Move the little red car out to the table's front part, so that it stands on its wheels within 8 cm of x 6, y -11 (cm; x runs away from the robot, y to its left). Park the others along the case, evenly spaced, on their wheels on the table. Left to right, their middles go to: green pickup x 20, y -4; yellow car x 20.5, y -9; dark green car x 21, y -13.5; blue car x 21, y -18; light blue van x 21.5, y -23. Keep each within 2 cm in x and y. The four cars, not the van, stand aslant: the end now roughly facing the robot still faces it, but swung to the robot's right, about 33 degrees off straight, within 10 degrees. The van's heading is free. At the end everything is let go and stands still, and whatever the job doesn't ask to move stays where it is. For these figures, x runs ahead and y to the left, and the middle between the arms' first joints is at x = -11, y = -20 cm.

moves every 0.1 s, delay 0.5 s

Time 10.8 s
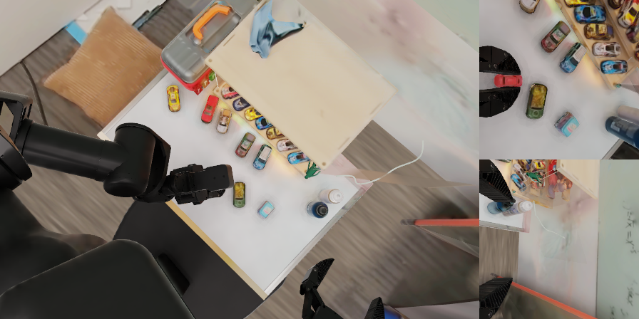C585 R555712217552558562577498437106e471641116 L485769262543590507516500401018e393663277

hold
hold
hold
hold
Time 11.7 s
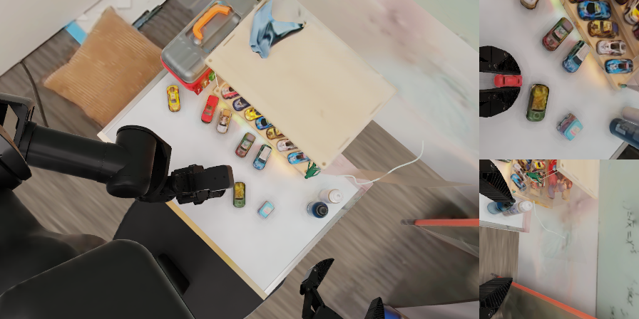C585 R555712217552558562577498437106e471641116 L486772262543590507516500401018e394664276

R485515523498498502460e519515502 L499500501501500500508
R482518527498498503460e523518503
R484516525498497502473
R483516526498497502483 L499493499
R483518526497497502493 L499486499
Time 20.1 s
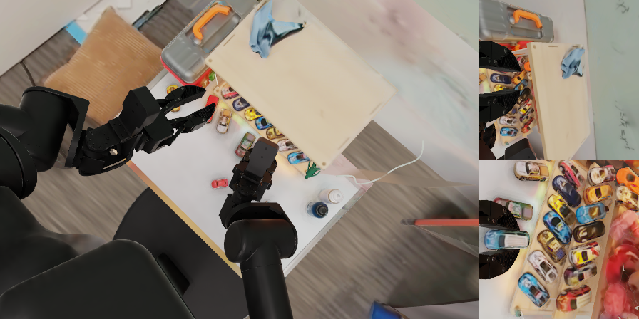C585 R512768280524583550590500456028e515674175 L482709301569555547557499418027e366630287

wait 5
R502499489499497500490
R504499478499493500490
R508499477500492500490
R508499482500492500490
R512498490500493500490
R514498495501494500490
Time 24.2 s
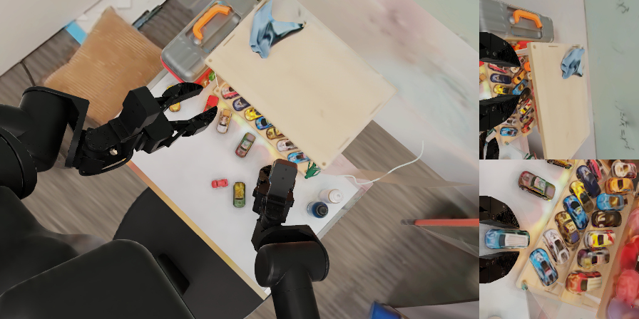C585 R521772269515584552596500473035e527671166 L482709301569555547557499418043e367631286

R500491500 L510530491496495504500
R500483500 L512532491496494505500
R501481502 L512530492496493505500
R501483500 L512530491495493505500
R502484498501501499500 L513532491494493505500
R502485498 L513533490494492506500
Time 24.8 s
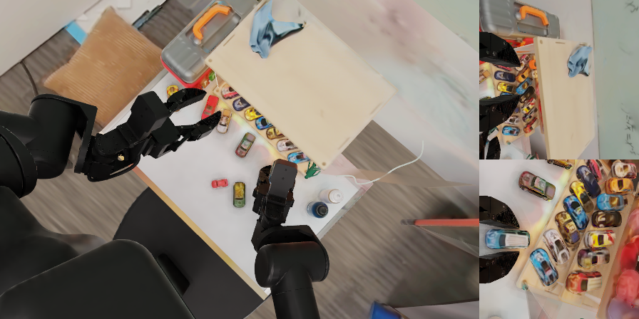C585 R521771269514584552596500473035e527671166 L484716298565559549561498421043e369639280

R500491498 L509522494497495504500e517520481
R506486492502502499500 L509522494497495503500e518519481
R511479483503504498500 L509530493495493505500
R513476479503504498500 L512534490494492507500
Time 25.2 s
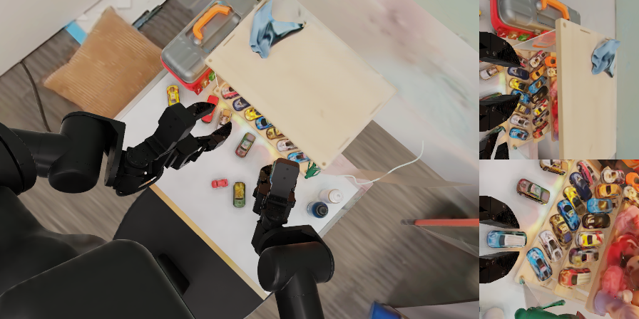C585 R522764269515584553596500472035e529670163 L489729294555567550570497428043e375652271

R507484487502503499500 L509522494496495504500
R509484486503503498500 L509521494497495503500
R511478481504504498500 L509529493496494505500
R515476476504505497500 L512533489495494505500
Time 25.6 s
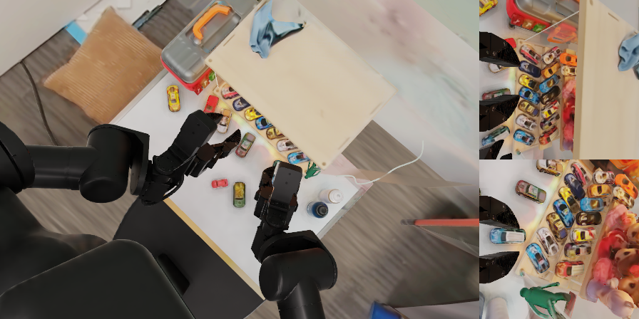C585 R524757265518582554595499469035e531669157 L492740291545573551576497436043e384661263

R509484484503504499500e497492478 L507522494497496504500
R509485483503504499500e496491478 L505517495498497503500
R512480479504505498500 L506519496498497502500
R515477476504506497500 L507521495498497502500
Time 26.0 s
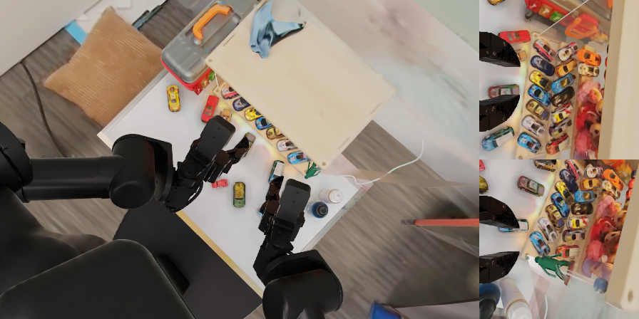C585 R529749258523579557593498464035e532665147 L496750288536579550582499443043e393667257

R509485484503504498500 L505514497
R509485484503503498500 L503505499e505502510
R512480479504505498500 Le501500514
R515477475504506497500
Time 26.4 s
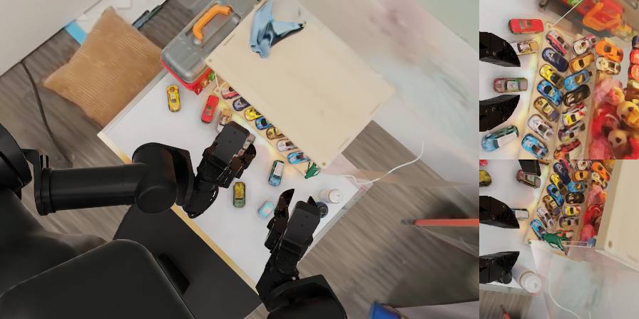C585 R534741251529575559591498458035e533660137 L499759286529583548585500448043e402671253

R509486482503504498500
R509486482503503498500
R513481478503504498500
R516479475503505497500 Le500500510
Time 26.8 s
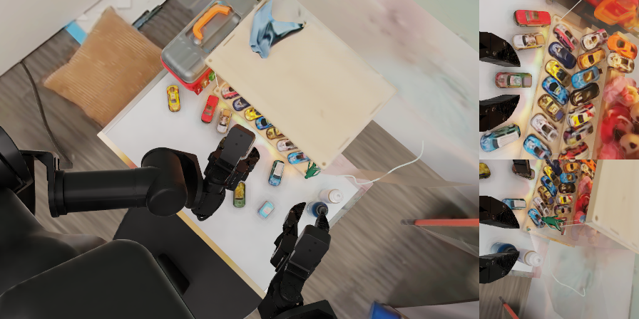C585 R539733243536570561587497452035e534654128 L500762285528583548586500449043e405672254

R510486483503504498500e500484486 Le500500512
R509488482502503499500e501482487
R511485479503504499500
R512485479503504498500
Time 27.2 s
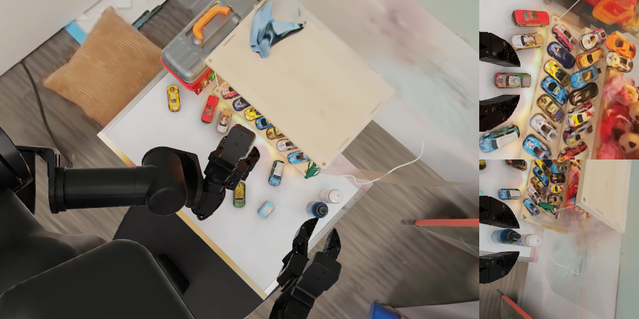C585 R544726235542566562584497446035e536646121 L500762285528583548586501449043e405672256

R509489482502503499500
R505493489
R505495491
R505494491500501499500 Le500500509
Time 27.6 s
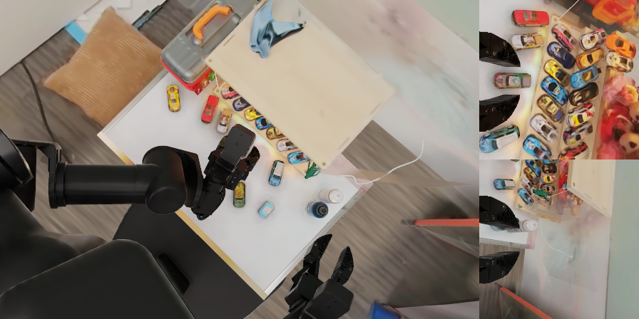C585 R549719227548562563581498441035e538638115 L500762285528583548586501449043e405672257

R505495492 Le500499510
R503496494501501499500
R504496494
R504498493
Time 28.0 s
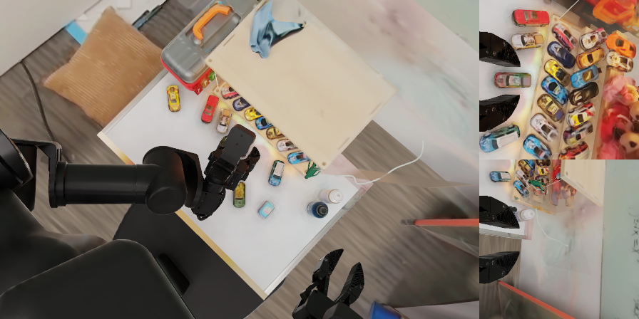C585 R552715222550560562579499439035e541631113 L500763285528583548586501449043e405672258

R504497493
R504497494
R502498497501501500500
hold
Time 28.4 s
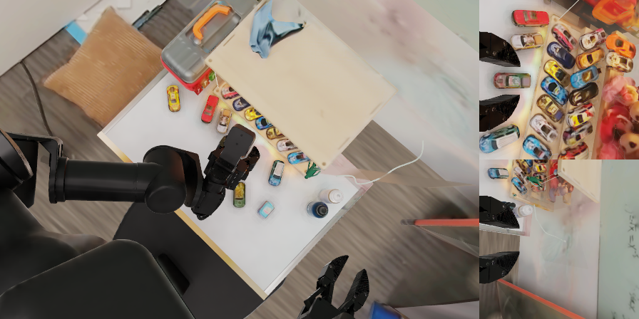C585 R553713219551559563578498437035e543627112 L500762285528583548586501449043e406672260

hold
hold
hold
hold
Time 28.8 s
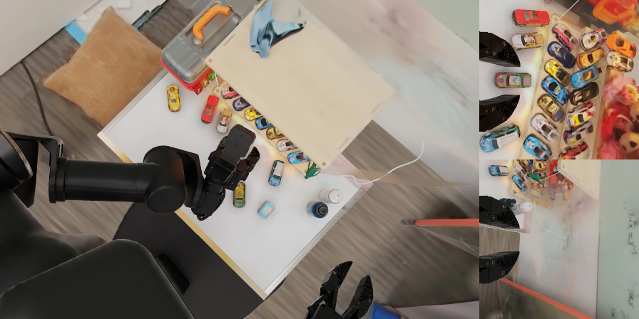C585 R555712217552558563578498437035e544625112 L500763285528583548586501449043e406672260

hold
L500507500
L500513499
L500510498
L501507499
L502507500
L502508499
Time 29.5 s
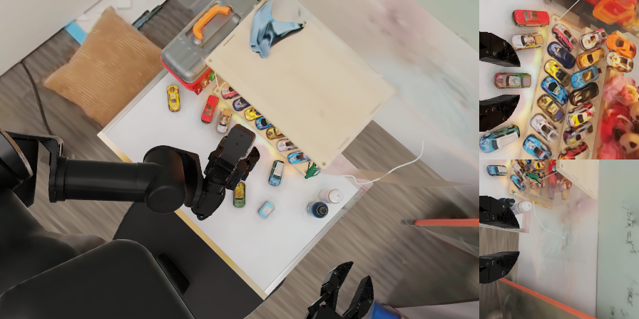C585 R555712217552558562577498437035e544625112 L500764285528583548586501449043e406672260

L501507499
L501507499e504501505
L501507499e505501506
L501505500
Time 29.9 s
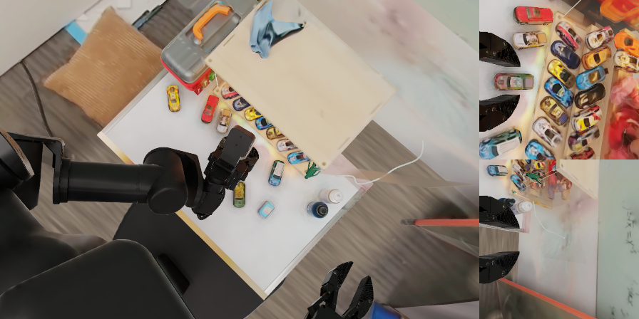C585 R555712217552558562577498437035e544625112 L500768285527583548586501449043e407673260

L501502500
hold
L502500499
L501500499
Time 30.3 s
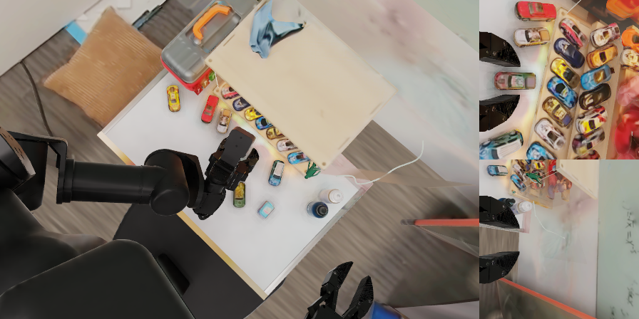C585 R555712217552558562577498437035e544625112 L500771285527583548586501449043e409673260

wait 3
L501500499499500500473
L500500499500500500473
L501499500500500500480
L500499500500500500490
L500500500500500500490
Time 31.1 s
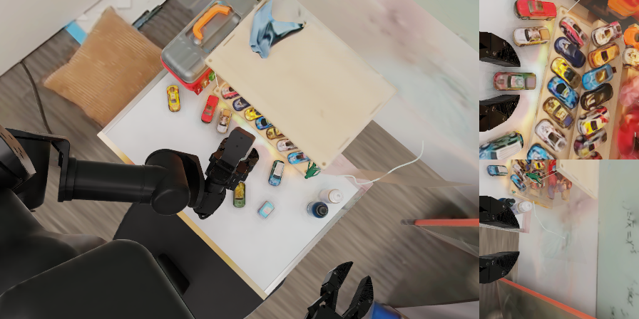C585 R555712217552558562577498437035e544625112 L500771285528583548586501449043e410673261

L499500501500500500490
L499492501
L499484500
L501488500
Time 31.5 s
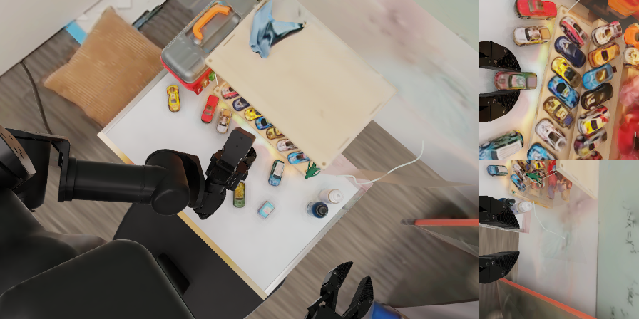C585 R555712217552558562577498437035e544625112 L500771285528584547586500449027e409673261

L500497500
hold
hold
hold
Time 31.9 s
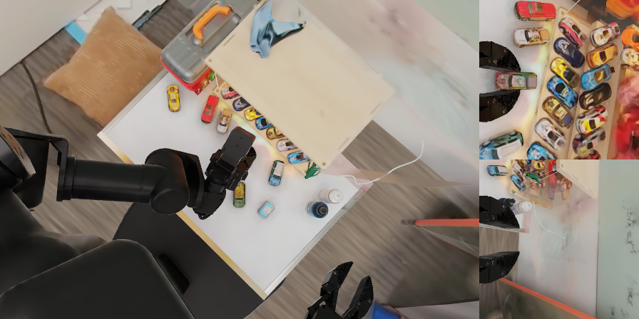C585 R555712217552558562577498437035e544625112 L500768285527584548586501449027e409673261

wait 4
L495499506500494500490
L490499512500488500490
L489500513500485500490
L489501511500486500490
L492501507500490500490
L495503505500493500490
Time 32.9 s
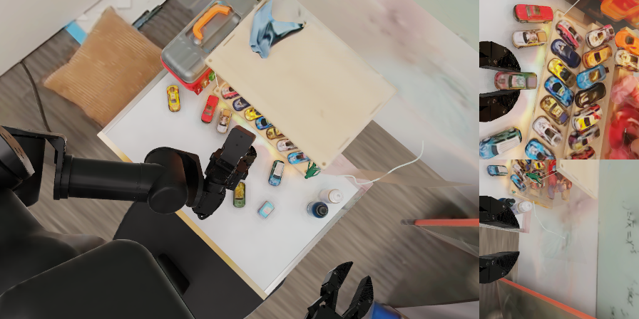C585 R555712217552558562577498437035e544625112 L499767287525583549589501454027e408673260

L497505504499494500490e507501503
L497505502500495500490e506501506
L501504503
L501507500
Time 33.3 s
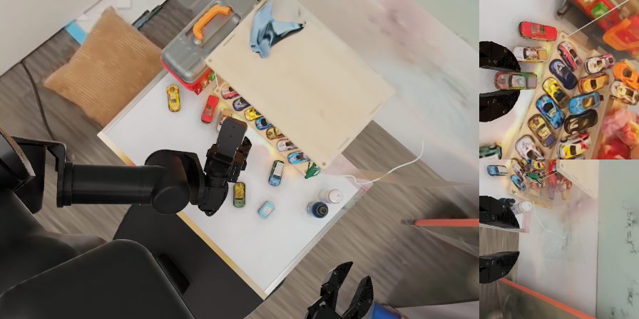C585 R555712217552558562577498437035e544625112 L495767291517583553595501468027e409673258

L502507500
L502504499
L503501500
L503499500e502500506
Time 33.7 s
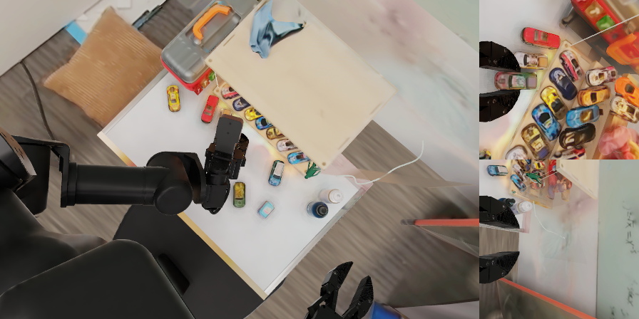C585 R555712217552558562577498437035e544625112 L494769292514583553597501474027e410673258

L502499500e501500506
hold
hold
hold
